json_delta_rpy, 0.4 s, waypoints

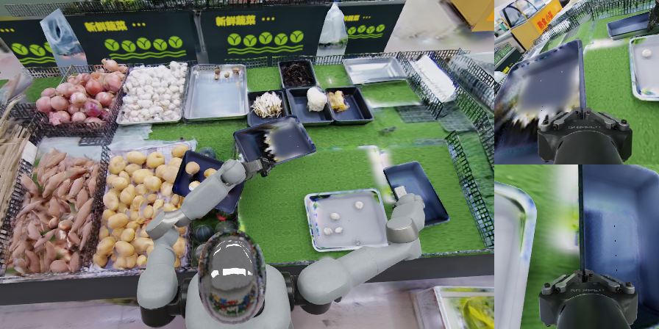R 442 -836 -38, 33 -35 -87, 9 -91 40, 5. L 604 -195 192, 47 -68 -56, -87 -26 -41, 5. Camera -128 -30 1363, 53 -2 -85, -6 -100 -1

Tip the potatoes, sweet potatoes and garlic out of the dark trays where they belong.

{"right": {"position": {"x": -0.1, "y": 0.0, "z": 0.1}, "rotation": {"roll": 0.1, "pitch": 0.0, "yaw": 0.0}, "grip": 0.00}, "left": {"position": {"x": 8.0, "y": -44.9, "z": -90.9}, "rotation": {"roll": 6.4, "pitch": 2.5, "yaw": -2.6}, "grip": 0.00}}
